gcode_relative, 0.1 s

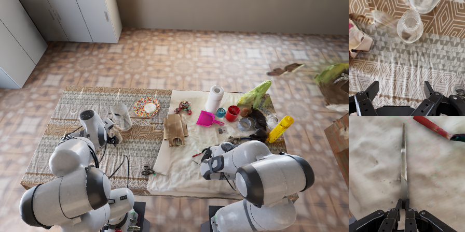R 272 -235 13, -6 4 -100, 86 -51 -7, 11. L 357 423 147, 0 0 -100, 13 -99 0, 88. Camera -101 3 1229, 54 2 -84, 5 -100 1

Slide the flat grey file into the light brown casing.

T1 G91 G1 X3.8 Y10.7 Z7.7 A-0.2 B-0.3 C-2.5 S0.3
T2 G91 G1 X0.0 Y0.0 Z0.0 A0.0 B0.0 C0.0 S88.1
